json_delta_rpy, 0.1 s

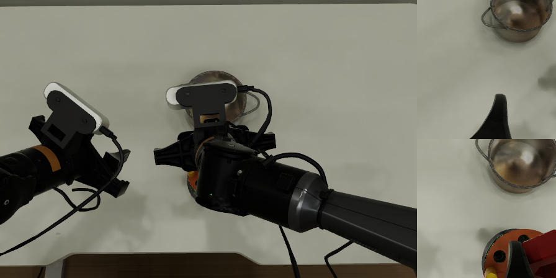R 257 0 245, 51 8 -86, 17 -99 1, 46. L 244 156 247, 53 -39 -75, -59 -81 0, 58. Camera 6 -3 885, 37 1 -93, 3 -100 0

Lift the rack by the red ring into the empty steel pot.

{"right": {"position": {"x": 7.6, "y": -0.3, "z": 1.2}, "grip": 0.35}, "left": {"grip": 0.59}}
